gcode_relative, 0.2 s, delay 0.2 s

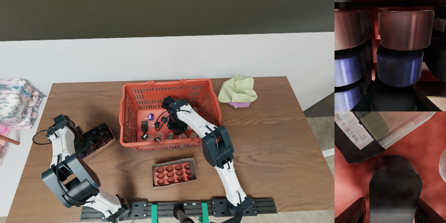R 389 -16 28, -5 -5 -100, -28 -96 6, 47. L 282 448 81, 0 1 -100, 58 -82 -1, 36. Camera 46 59 916, 46 -2 -89, -3 -100 0

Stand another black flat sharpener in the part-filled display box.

T1 G91 G1 X0.0 Y0.0 Z0.0 A0.0 B0.0 C0.0 S22.5
T2 G91 G1 X0.0 Y0.0 Z0.0 A0.0 B0.0 C0.0 S25.0
